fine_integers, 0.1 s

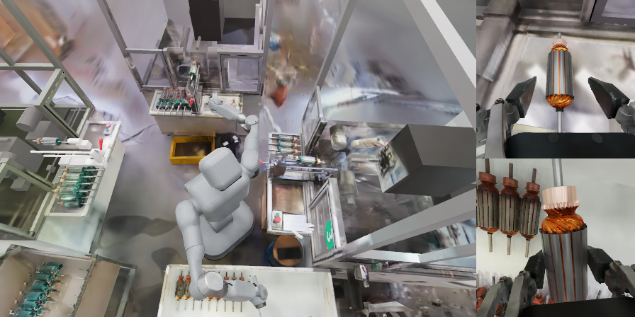R 507 -156 176, 0 1 -100, 39 92 1, 53. L -786 506 377, -63 39 -67, 56 83 -4, 71. Camera 440 -235 1852, -39 32 -86, 63 78 0
50734,-15557,17574,6313,30753,170,5279,-78596,50595,37739,-6946,-22113,-2545,7101

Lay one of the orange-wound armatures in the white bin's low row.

50139,-15614,15777,6857,30721,151,1150,-78596,50595,37739,-6946,-22118,-2553,7202
